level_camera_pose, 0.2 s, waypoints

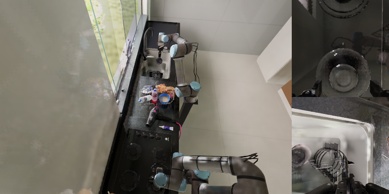R 180 1284 1516, -7 88 -46, -13 -47 -87, 7. L 89 1303 85, 0 100 0, 99 0 -14, 88. Camera 1640, 0 82 57, 100 0 0
R545821629493588454487453413007 L522826271500600500599500486088

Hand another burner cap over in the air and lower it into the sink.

R549844652494591459487459410000
